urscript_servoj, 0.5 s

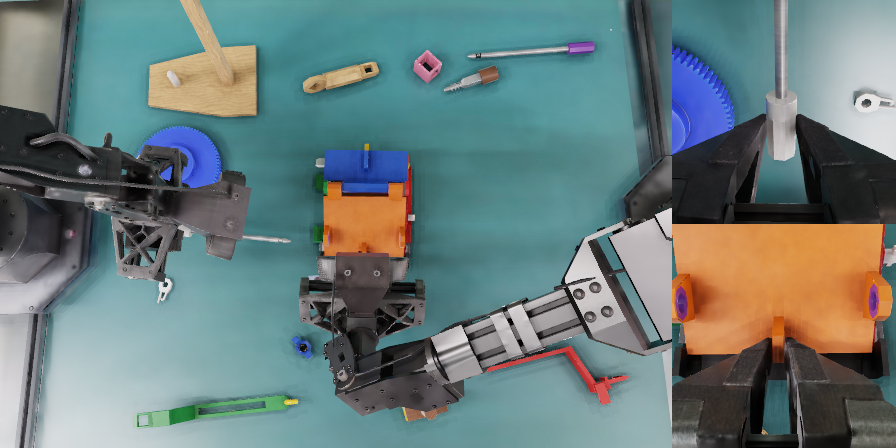R joints 23 46 -10 -43 84 129, -30 -8 25, 76 -2 -65, -3 -100 0, 6. L joints 1 -12 51 1 53 9, 3 231 80, -1 0 -100, -99 12 1, 13. Camera -156 -7 792, 22 4 -97, 0 -100 -5
servoj([0.4078, 0.7985, -0.1827, -0.7563, 1.4668, 2.2536]) # right
rq_move(235) # right
servoj([0.0254, -0.2054, 0.8814, 0.0219, 0.9176, 0.1514]) # left
rq_move(209) # left

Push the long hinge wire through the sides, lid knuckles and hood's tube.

rq_move(255) # right
servoj([0.1918, -0.1373, 0.8312, 0.0360, 0.8991, 0.2496]) # left
rq_move(255) # left
